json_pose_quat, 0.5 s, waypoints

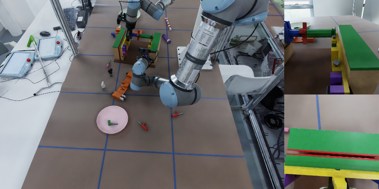R 536 -49 150, 20 -5 -98, -14 -99 2, 21. L 386 96 87, -15 -86 -49, -99 17 0, 31. Camera 377 1112 1026, 3 -58 -82, -100 -4 0
{"right": {"position": [0.536, -0.049, 0.150], "rotation": [0.018, 0.992, -0.067, 0.104], "gripper": 0.021}, "left": {"position": [0.386, 0.096, 0.087], "rotation": [0.384, 0.556, -0.662, 0.325], "gripper": 0.031}}

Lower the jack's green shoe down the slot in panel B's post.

{"right": {"position": [0.534, -0.050, 0.137], "rotation": [0.019, 0.992, -0.067, 0.103], "gripper": 0.000}, "left": {"position": [0.385, 0.096, 0.085], "rotation": [0.383, 0.556, -0.662, 0.325], "gripper": 0.000}}
